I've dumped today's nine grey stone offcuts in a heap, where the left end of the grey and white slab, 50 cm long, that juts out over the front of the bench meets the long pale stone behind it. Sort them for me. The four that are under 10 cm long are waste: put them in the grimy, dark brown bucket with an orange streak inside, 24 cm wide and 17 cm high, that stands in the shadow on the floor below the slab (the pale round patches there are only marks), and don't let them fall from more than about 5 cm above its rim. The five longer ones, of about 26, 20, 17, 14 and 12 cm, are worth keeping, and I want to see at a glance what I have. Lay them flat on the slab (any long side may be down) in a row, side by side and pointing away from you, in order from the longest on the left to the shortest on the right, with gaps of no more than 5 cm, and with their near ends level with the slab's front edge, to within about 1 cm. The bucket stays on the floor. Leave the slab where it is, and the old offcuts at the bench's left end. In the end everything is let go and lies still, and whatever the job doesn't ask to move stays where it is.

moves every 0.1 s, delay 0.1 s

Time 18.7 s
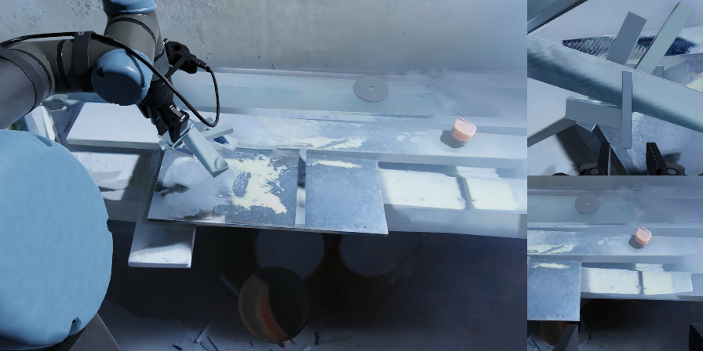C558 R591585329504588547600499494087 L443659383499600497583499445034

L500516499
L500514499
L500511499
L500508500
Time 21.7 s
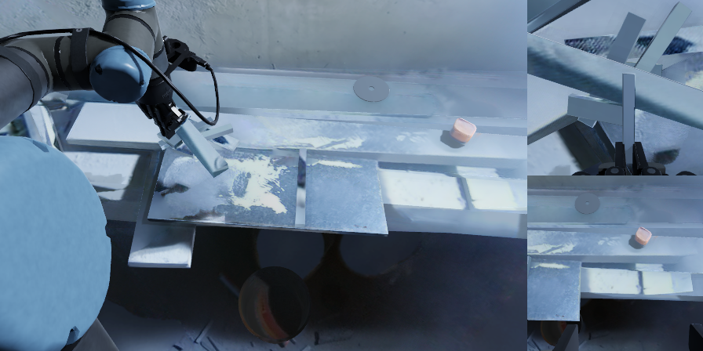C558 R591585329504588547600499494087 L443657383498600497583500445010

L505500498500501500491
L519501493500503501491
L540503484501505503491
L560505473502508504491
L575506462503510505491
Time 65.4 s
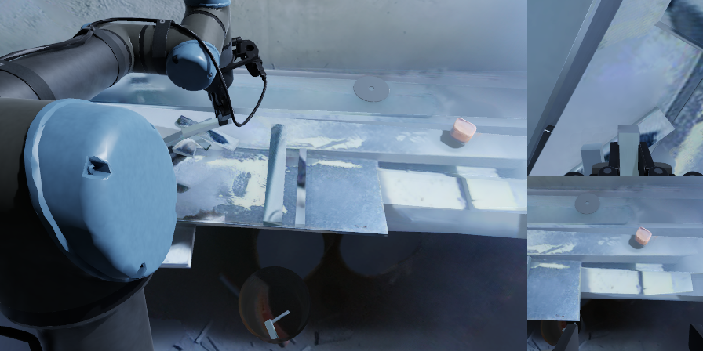C558 R591585329504588547600499494087 L470664399498600499539500408018

L500493500
L500498500
L500498500
hold
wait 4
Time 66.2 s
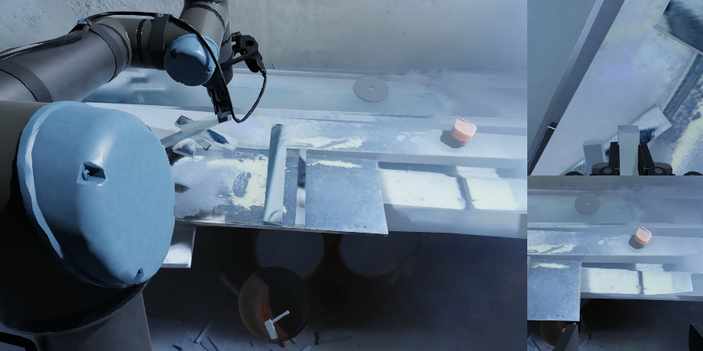C558 R591585329504588547600499494087 L470662399498600500540500408018

hold
L501500500
L506500499500498500490
L514501498500495500490
L523502496500492500490
L530503494500490500490
L536505491500488500490
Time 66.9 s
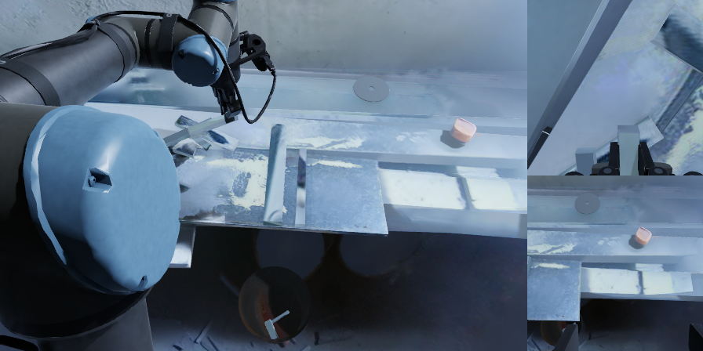C558 R591585329504588547600499494087 L475662399499600500546501411018

L542505489501486499490
L546506486501485499490
L550506484501483499490
L553508481500482500490
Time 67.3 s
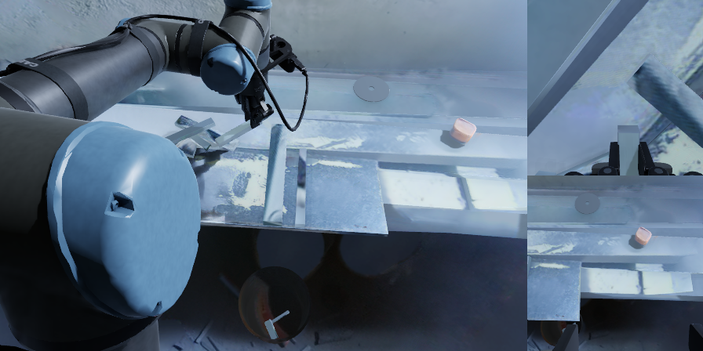C558 R591585329504588547600499494087 L490663394499600501561501421018

L555507480500481500490
L556507477500481500490
L555507474500480499490
L556507471500480499490
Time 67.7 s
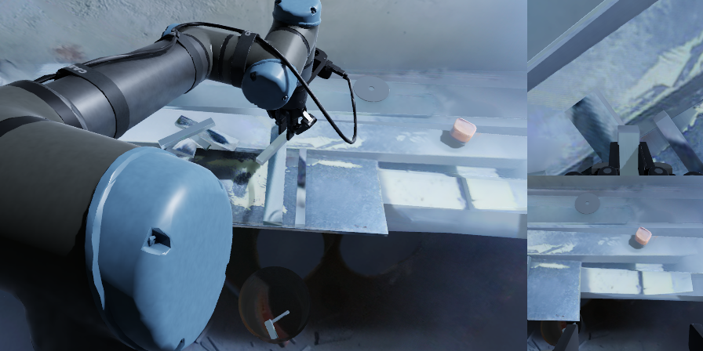C558 R591585329504588547600499494087 L510665387499600501578501438018

L554507470500480499490
L553507469500480500490
L549507469500481500490
L547506469500482500490
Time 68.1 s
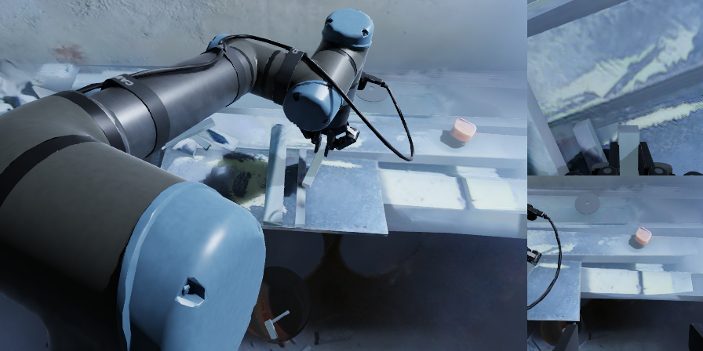C558 R591585329504588547600499494087 L530667376500600502592501460018

L542506469499484500490
L538506470499485500490
L533506472499486500490
L528506476500488500490
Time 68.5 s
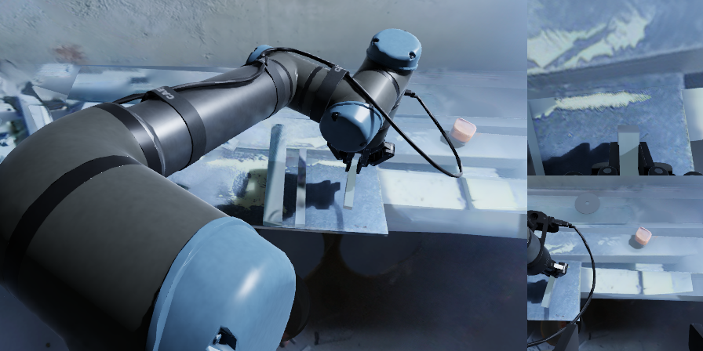C558 R591585329504588547600499494087 L545668365500600501598500480018

L523505481500491500490
L517504486500493500490
L511503491500496500490
L505502495
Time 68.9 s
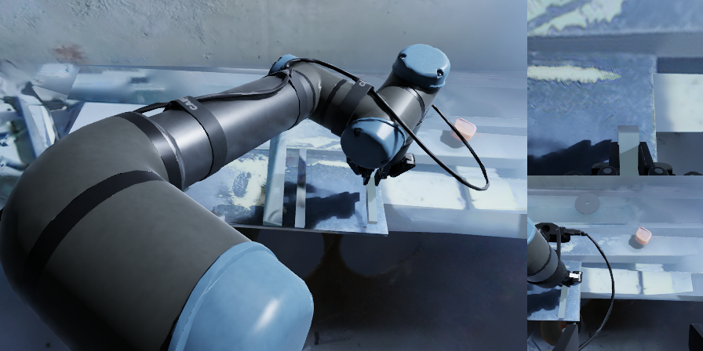C558 R591585329504588547600499494087 L552669358500600502600500491018

L502502499
L500502500
L500502500
L500502500
L500502500
hold
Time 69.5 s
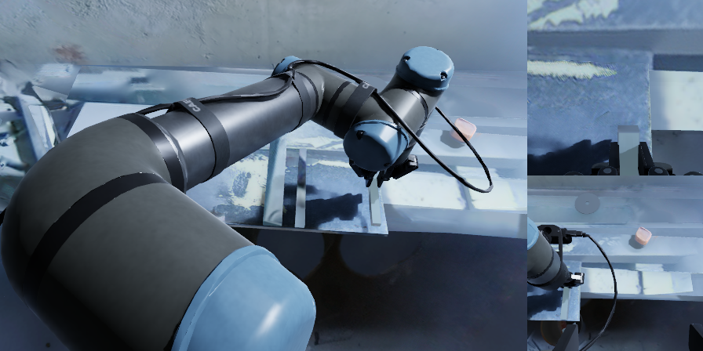C558 R591585329504588547600499494087 L553670357500600502600500492018

hold
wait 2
L501505499498500500490
L502510498497500501490
L502514497496500501490
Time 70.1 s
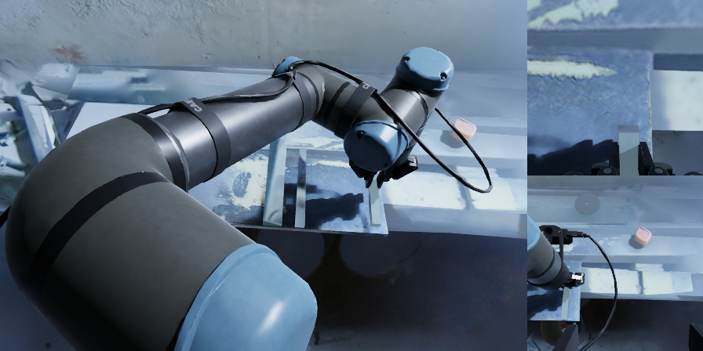C558 R591585329504588547600499494087 L553671357500600500600500492018

L502514498496501501490
L501509498497501500490
L501507500
L500505500
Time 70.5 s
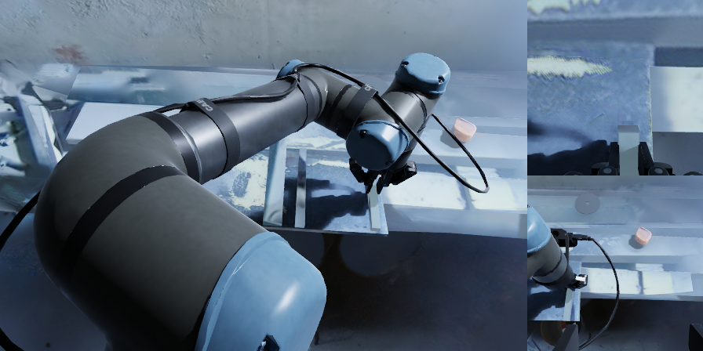C558 R591585329504588547600499494087 L554675357499600496600501491018

L500505500
L499504499
L500503499500499500514
L500502499500499500514
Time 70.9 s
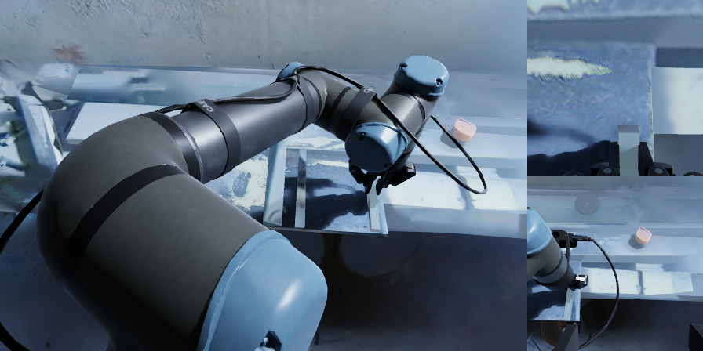C558 R591585329504588547600499494087 L554676357499600496600501491018

L500501500500500500514
L500500500500500500507
L500495500
L500489500
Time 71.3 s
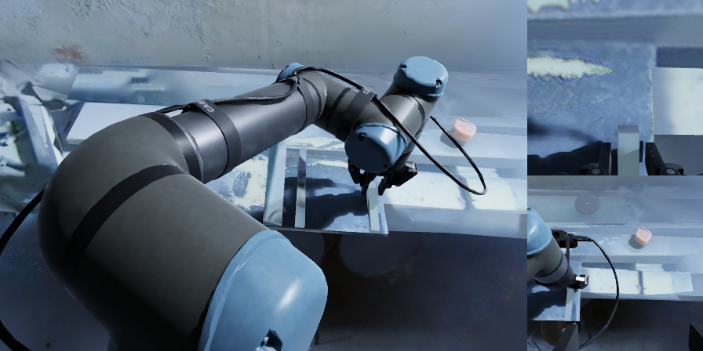C558 R591585329504588547600499494087 L554677357499600496600501492032

L500483500
L500480500
L500480500500500499511
L501480501500500499511
